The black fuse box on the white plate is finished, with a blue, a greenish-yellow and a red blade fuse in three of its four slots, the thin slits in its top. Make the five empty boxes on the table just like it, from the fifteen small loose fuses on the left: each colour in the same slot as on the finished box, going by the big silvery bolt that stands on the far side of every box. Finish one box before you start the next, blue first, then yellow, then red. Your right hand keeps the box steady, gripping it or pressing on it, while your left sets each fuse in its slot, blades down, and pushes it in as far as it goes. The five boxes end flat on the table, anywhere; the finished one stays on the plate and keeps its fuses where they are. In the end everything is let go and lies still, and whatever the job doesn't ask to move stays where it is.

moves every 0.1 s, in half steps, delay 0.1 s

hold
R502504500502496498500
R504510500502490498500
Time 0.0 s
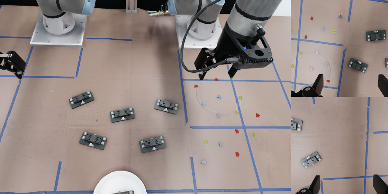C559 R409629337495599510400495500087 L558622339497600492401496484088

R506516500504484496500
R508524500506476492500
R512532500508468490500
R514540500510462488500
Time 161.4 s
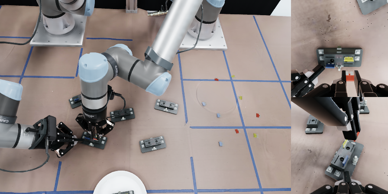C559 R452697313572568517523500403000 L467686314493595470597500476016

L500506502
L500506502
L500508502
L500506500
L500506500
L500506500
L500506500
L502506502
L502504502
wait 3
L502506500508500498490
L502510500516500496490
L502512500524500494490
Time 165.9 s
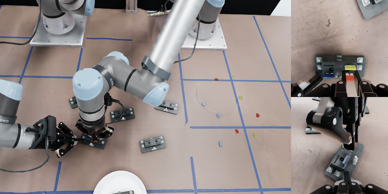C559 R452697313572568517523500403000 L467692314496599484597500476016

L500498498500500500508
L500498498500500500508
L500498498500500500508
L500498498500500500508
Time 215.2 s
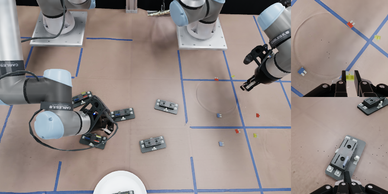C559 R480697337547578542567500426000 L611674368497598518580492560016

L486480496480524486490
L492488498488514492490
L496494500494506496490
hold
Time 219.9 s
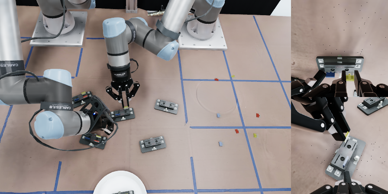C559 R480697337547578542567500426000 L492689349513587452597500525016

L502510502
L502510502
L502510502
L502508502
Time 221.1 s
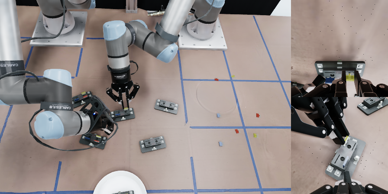C559 R480697337547578542567500426000 L492692349513587452597500525016

L502506500
L502506500
L502504500
hold
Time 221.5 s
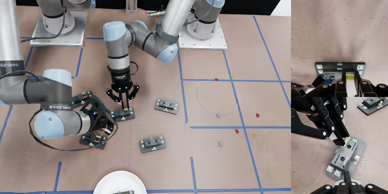C559 R480697337547578542567500426000 L492693349513587452597500525016

hold
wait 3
L500500502500500500516
L500500502500500500516
L500500502500500500516
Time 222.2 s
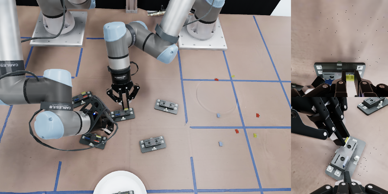C559 R480697337547578542567500426000 L492693349513587452597500525016

L500500500500500500516
L500486500500500500516
L500474500
L500466500
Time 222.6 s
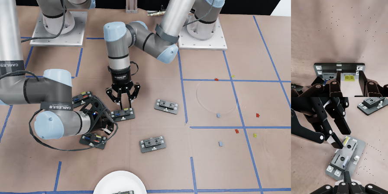C559 R480697337547578542567500426000 L492693349513587452597499525032

L502456500510500492500
L504452502522500482500
L504460500522500482500
L508458502530502476500
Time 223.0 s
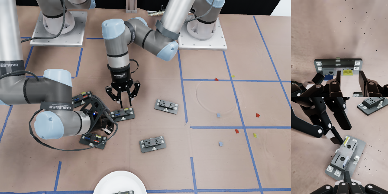C559 R480697337547578542567500426000 L492689349516589457597494525032

L510456506534502474500
L508464504528502480500
L512460506534500478500
L514458506536500478500
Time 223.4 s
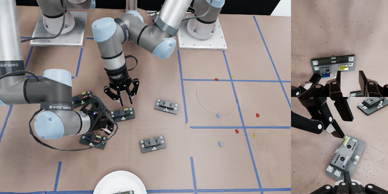C559 R480697337547578542567500426000 L494685350525592468596482522032

L512462506532500482500
L514460508536500484500
L516460510540500484500
L514466508536500486500
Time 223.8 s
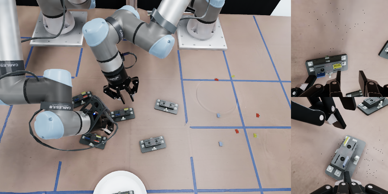C559 R480697337547578542567500426000 L495681351532593482594472519032

L516464508538502488500
L518462510542502488500
L518466508536502490500
L520464510540500492500
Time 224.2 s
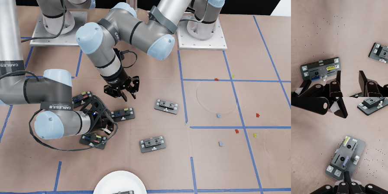C559 R480697337547578542567500426000 L497677352537593497592464513032

L522462510542500494500
L518466510538500494500
L520464510540500496500
L522462512544500498500
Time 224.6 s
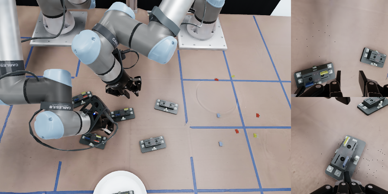C559 R480697337547578542567500426000 L500673353539591512591460506032

L520466510540500500500
L522464512542498502500
L522462512542498504500
L522466512540498504500
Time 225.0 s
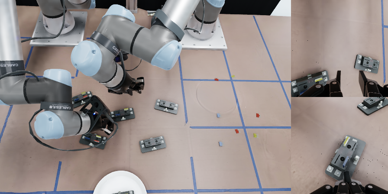C559 R480697337547578542567500426000 L502669355539588528591460500032

L516472508530498504500
L510482506520500502500
L504488502510500502500
L502494500
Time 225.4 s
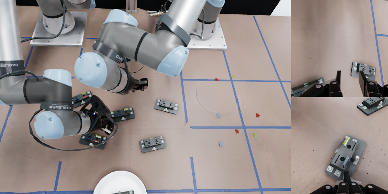C559 R480697337547578542567500426000 L504666356537584539592461495032

L500496500
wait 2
L518504496502500498500
L568522491510500498500
L644548489524498500500
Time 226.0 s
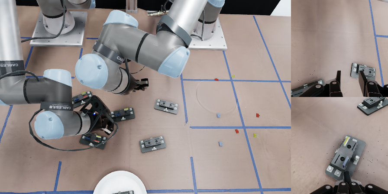C559 R480697337547578542567500426000 L506666356537584540592461495032

L730578500538496502500
L702568502534496502500
L756582526544496508500
L692560528532496508500
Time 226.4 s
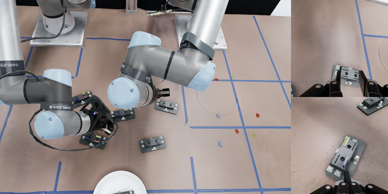C559 R480697337547578542567500426000 L529674355536578552592463491032

L739572558544494514500
L773580599552492524500
L725564590544494520500
L741568628550490530500
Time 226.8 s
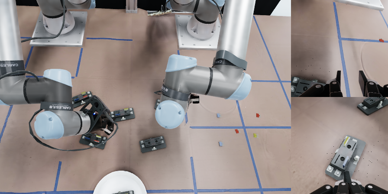C559 R480697337547578542567500426000 L559684362530569566595471487032

L671546602536492522500
L677546632540490530500
L667544648540488534500
L651538655538488536500
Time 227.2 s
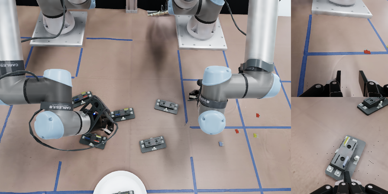C559 R480697337547578542567500426000 L581690376520559578598484487032

L619530635530490532500
L577518597520492524500
L543510558512496514500
L522504530506498508500
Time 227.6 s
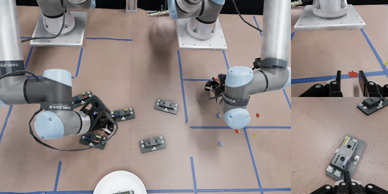C559 R480697337547578542567500426000 L595694391510551586599498490032

L510500514
L506500506
L504498502
L502498502
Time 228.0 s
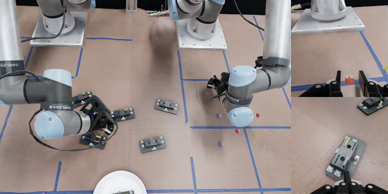C559 R480697337547578542567500426000 L596694393508550586600500490032

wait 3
L500502500500500500494
L500504500500502500494
L500508500500502500494
L500510500
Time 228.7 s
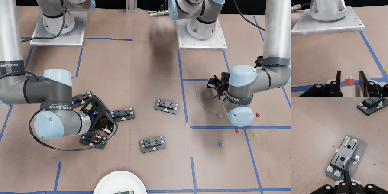C559 R480697337547578542567500426000 L596694393509550586599500490030

L500510500500504500500
L500510502
L500510502
L500510502
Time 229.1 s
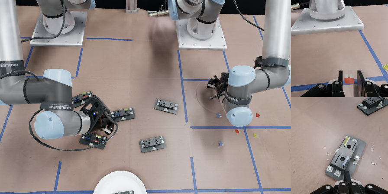C559 R480697337547578542567500426000 L596695393510550586599500489026

L498510502
L498510502
L498510500
L498510500
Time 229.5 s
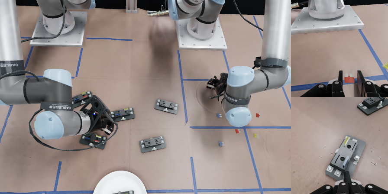C559 R480697337547578542567500426000 L596696393510550586599500488026

L500510500
L500510500
L500508500
L500508500
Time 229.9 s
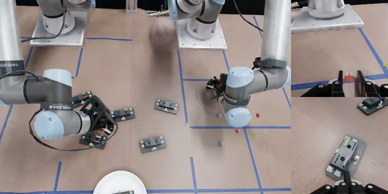C559 R480697337547578542567500426000 L596697393510550586599500488026

L500506502
L500504502
hold
hold
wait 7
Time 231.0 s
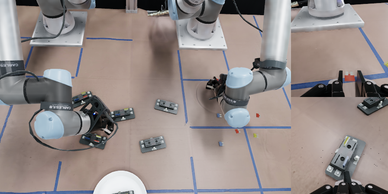C559 R480697337547578542567500426000 L596697394510550586599500488026

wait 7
L500500498500500500474
L500500498500500500474
L500500498500500500474
hold
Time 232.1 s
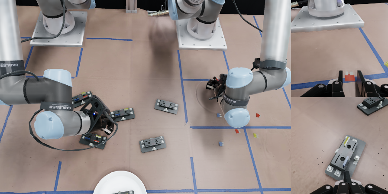C559 R480697337547578542567500426000 L596697394510550586599500488019

L500500500500500500481
L498500500500500500484
L498500500500500500484
L498500500500500500484
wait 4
L500488502
L500476502
L502476500
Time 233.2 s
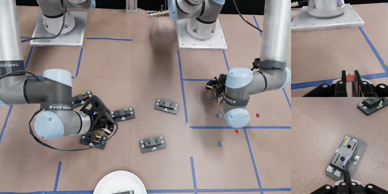C559 R480697337547578542567500426000 L596697394510550586599500488016

L500472498492500500490
L498470496482502500490
L496470496472502498490
L492468496466502496490
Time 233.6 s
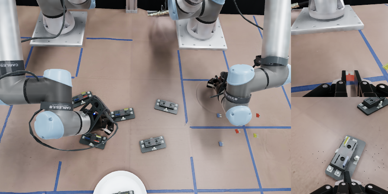C559 R480697337547578542567500426000 L596694393510553584599500488016

L490468494458502494490
L488468492454500492490
L486468490450500490490
L484468490446498488490
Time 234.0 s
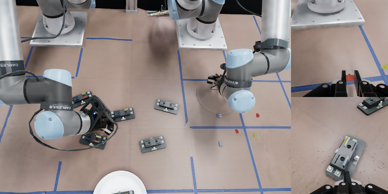C559 R480697337547578542567500426000 L595690392512566574599495488016

L482468490442498487490
L482468488440496485490
L480466488436494487490
L480466486434492489490
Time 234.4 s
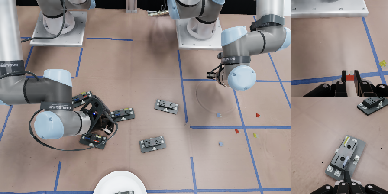C559 R480697337547578542567500426000 L593686391516581556599487491016

L478466486434490491490
L476466486434488493490
L482474488450492496490
L488482492466494498490
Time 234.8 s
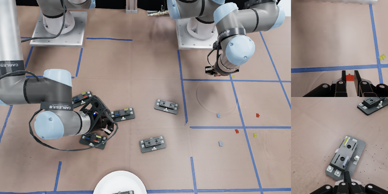C559 R480697337547578542567500426000 L590682389517593533598482500016

L494490496480496500490
L498494498490498500490
hold
hold
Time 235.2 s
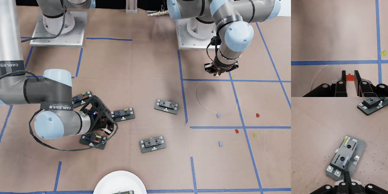C559 R480697337547578542567500426000 L589681389517595526598482502016

hold
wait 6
L494500492
L480500470494500496490
L459502436486498494490
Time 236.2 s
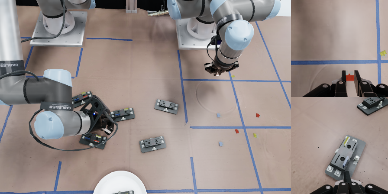C559 R480697337547578542567500426000 L589681388517595525598482503016

L425502395476496490490
L385502359466494488490
L340504331458492490490
L292508316450490494490
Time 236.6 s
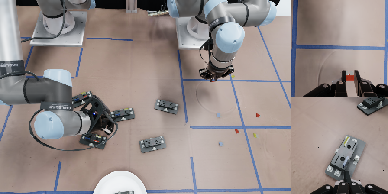C559 R480697337547578542567500426000 L579681375521597516597478507016

L323508356460492496490
L287510360456492502490
L253514374456490508490
L297512404464492508490
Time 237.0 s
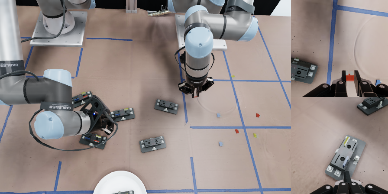C559 R480697337547578542567500426000 L556682357522598498597478514016

L261514414462492512490
L237518432462492518490
L286514450470494514490
L270516464470494518490
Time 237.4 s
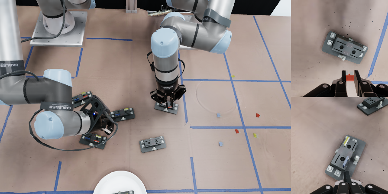C559 R480697337547578542567500426000 L527684346517597483597486521016

L276518480474494520490
L288518492476494520490
L326514498482496518490
L378510503488498512490
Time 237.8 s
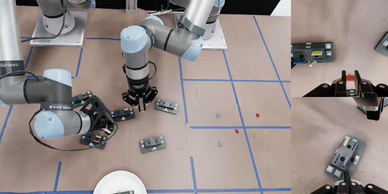C559 R480697337547578542567500426000 L502686344511596473597496524016

L426508503494498508490
L460504502
L480504500
L490502500
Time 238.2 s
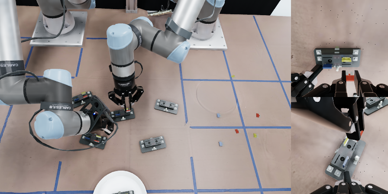C559 R480697337547578542567500426000 L494686344508595470597500525016

L494502500
L496502500
hold
hold
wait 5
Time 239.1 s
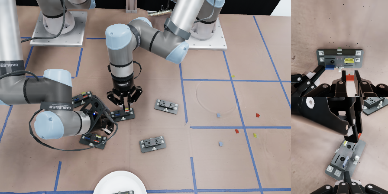C559 R480697337547578542567500426000 L493686344507595471597500525016

L500504500508500502490
L500506500516500504490
L502510500524500506490
L502512498530500506490
L502510500524500506490
L502510500518500504490
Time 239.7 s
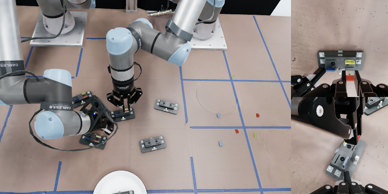C559 R481697337547578542567500426000 L493688344505598480597500525016

L502510500510500502490
L502510500
L502510500
L502510500
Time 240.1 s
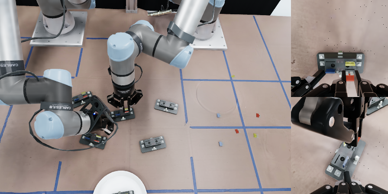C559 R481697337547578542567500426000 L493689344504599484597500525016

L502508500
L502508500
L502508500
L502508500
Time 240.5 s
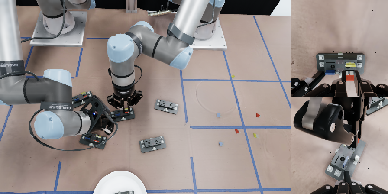C559 R481697337547578542567500426000 L493690344504599484597500525016

L504510500
L504510502
L504508502
L504508502
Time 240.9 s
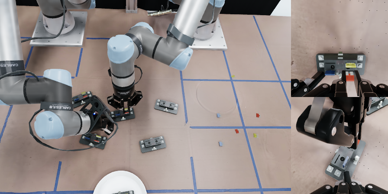C559 R481697337547578542567500426000 L493690344504599484597500525016

L502506502
L502506502
L502506502
L502506502
